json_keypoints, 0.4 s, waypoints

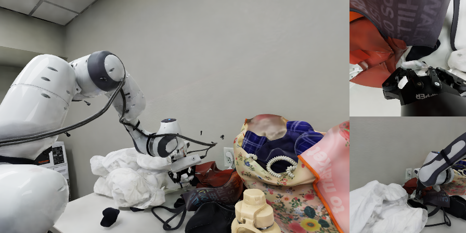R 698 118 85, 34 7 -94, -75 62 -23, 45. Camera -60 -444 427, 79 62 -1, 61 -78 -8
{"arm": {"points": [656.9, 109.2, 197.0, 722.5, 97.5, 92.1, 674.0, 138.0, 77.3]}}

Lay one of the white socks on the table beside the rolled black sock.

{"arm": {"points": [545.3, 77.8, 265.5, 601.4, 85.8, 156.6, 557.2, 111.7, 148.1]}}
